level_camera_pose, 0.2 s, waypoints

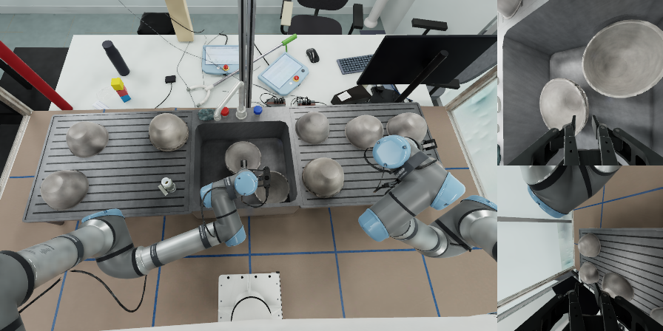R 548 707 344, 68 66 33, -70 72 1, 35. L 2 1040 378, -2 90 44, 5 44 -90, 35. Camera 1186, 2 93 37, 100 -2 0
R637677336568566533430572501035 L501760345498590544505544410035

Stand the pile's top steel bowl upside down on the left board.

R637677336568566533430572501036 L501764346497590543504543410036
